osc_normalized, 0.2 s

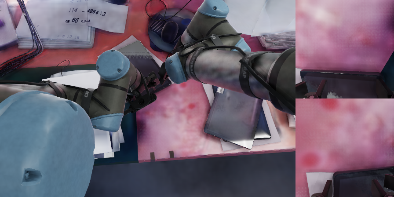R 505 -71 43, -18 36 -91, -55 73 40, 61. L 454 15 34, 24 -24 -94, -38 87 -32, 74. Camera 19 11 826, 46 -1 -89, -2 -100 0

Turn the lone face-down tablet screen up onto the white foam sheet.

[0.000, 0.000, 0.000, 0.000, 0.000, 0.000, -0.37, 0.000, 0.000, -0.008, 0.000, 0.000, 0.000, -0.67]
